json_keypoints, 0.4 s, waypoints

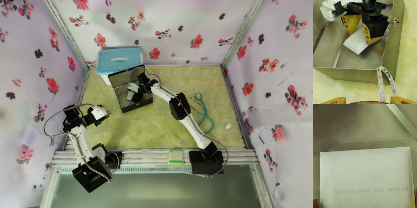R 440 163 25, 9 68 -73, 99 -14 0, 67. L 232 285 185, 69 -56 -46, -72 -54 -43, 29. Camera -165 -3 950, 50 -1 -87, -1 -100 0
{"right": {"points": [429.4, 82.3, 112.5, 397.1, 169.5, 25.0, 483.7, 157.4, 24.6]}, "left": {"points": [149.5, 351.4, 240.4, 214.4, 271.2, 174.4, 250.1, 297.9, 195.4]}}

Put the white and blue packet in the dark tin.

{"right": {"points": [427.3, 81.3, 106.3, 386.7, 167.9, 17.9, 486.7, 154.2, 16.3]}, "left": {"points": [149.5, 351.4, 240.6, 218.0, 273.9, 176.6, 246.5, 295.3, 193.4]}}
